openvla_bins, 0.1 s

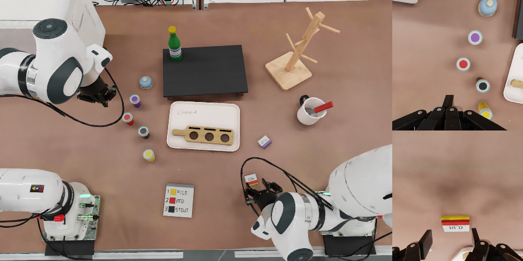R 231 206 987, -14 -33 93, -97 24 -6, 61. L -311 -94 869, 1 35 93, 99 -14 4, 1. Camera 1037, -2 -35 -94

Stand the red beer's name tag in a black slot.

128 128 130 128 127 127 177 128 128 128 128 128 128 1
